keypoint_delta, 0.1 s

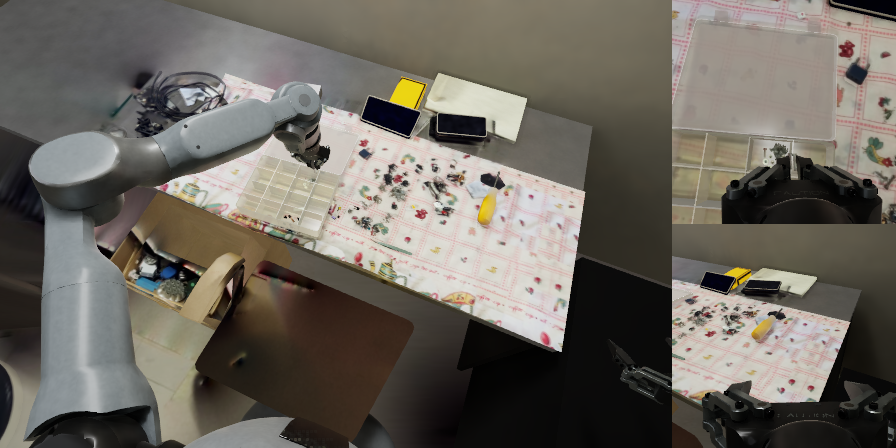R 508 645 109, -3 58 82, 100 1 3, 101. L -52 791 566, 7 97 25, 98 -2 -22, 9. Camera 879, 0 89 45, 100 0 0

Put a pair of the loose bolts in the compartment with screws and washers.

L476515511497500500508499502
